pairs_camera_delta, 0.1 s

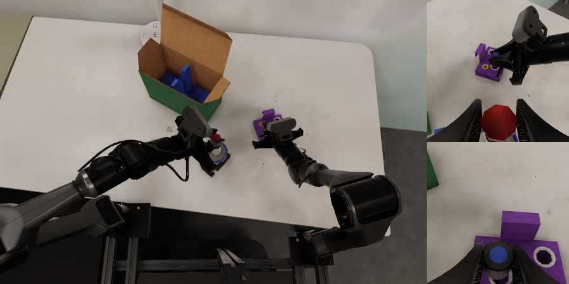R 185 -55 883, -25 -60 76, 96 -26 11, 23. L 7 -12 687, 71 -19 67, 54 76 -36, 27. Camera 878, 0 -34 -94

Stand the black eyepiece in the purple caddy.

R: position x=+1 y=+0 z=+3 rotation rx=+0.0 ry=+0.0 rz=+0.3 grip=-23 | L: position x=+1 y=+1 z=+2 rotation rx=+0.1 ry=-0.1 rz=+0.1 grip=-27
